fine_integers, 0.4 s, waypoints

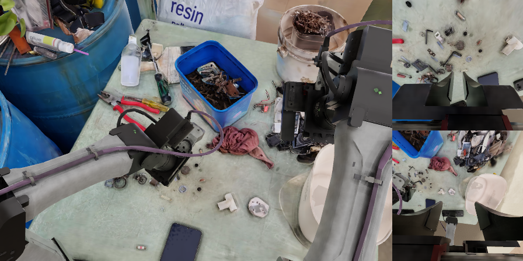R 278 -275 297, 46 0 -89, 1 -100 1, 87. L 253 16 74, 30 -20 -93, -57 -82 0, 24. Camera -25 -88 815, 49 5 -87, 11 -99 0
27773,-27493,29742,30484,181,7412,8700,25297,1629,7412,28542,-8923,5291,2367

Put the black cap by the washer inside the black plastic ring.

27765,-27492,29747,30485,180,7412,8700,25695,-5845,5479,28750,-8708,5167,2442
